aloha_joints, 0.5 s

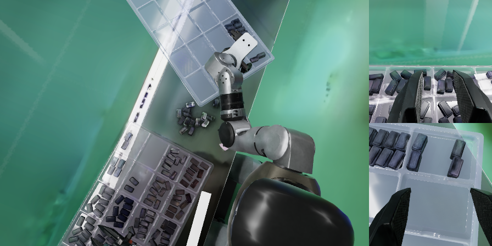R joints -37 -5 -69 0 26 35 -77, 145 -425 55, -31 -62 -72, -89 45 0, 60. L joints -5 15 15 -28 -12 42 -18, 331 189 120, 94 -16 -30, -16 -99 4, 29. Camera 169 2 881, 8 -20 -98, -93 -36 0
[-0.079, 0.253, 0.269, -0.496, -0.207, 0.740, -0.317, 0.35, -0.649, -0.086, -1.202, 0.004, 0.446, 0.616, -1.336, 0.73]

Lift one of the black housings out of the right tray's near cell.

[-0.079, 0.253, 0.269, -0.496, -0.207, 0.740, -0.317, 0.34, -0.676, -0.112, -1.317, 0.042, 0.362, 0.596, -1.283, 0.72]
